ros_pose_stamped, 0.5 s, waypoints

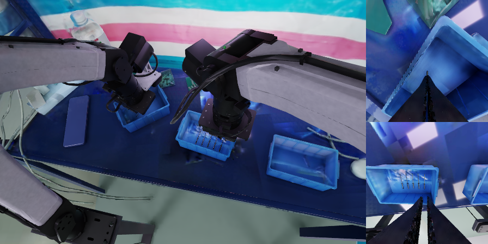R 257 -10 80, 0 0 -100, -18 -98 0, 11. L 337 243 17, 17 8 -98, -31 -94 -13, 3. Camera 48 -6 550, 43 19 -88, 20 -97 -11
right_pose: {position: {x: 0.2572, y: -0.0096, z: 0.0798}, orientation: {x: -0.996, y: 0.091, z: -0.002, w: 0.000}}
right_gripper: {position: 0.0112}
left_pose: {position: {x: 0.3371, y: 0.2433, z: 0.0166}, orientation: {x: -0.982, y: 0.161, z: -0.079, w: 0.055}}
left_gripper: {position: 0.0027}

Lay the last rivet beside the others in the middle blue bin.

right_pose: {position: {x: 0.2439, y: -0.1577, z: 0.1294}, orientation: {x: -0.996, y: 0.088, z: 0.004, w: -0.006}}
right_gripper: {position: 0.0104}
left_pose: {position: {x: 0.3365, y: 0.2440, z: 0.0116}, orientation: {x: -0.982, y: 0.161, z: -0.078, w: 0.055}}
left_gripper: {position: 0.0000}
